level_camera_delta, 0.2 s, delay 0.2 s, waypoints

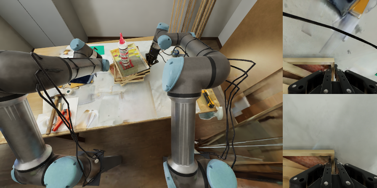R 58 735 656, -26 94 -22, 66 0 -75, 10. L -288 733 652, 32 91 27, -65 0 76, 10. Camera 761, -1 88 47, 100 1 0

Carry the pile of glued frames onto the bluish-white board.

R500500500500500500520 L499501499501499499520
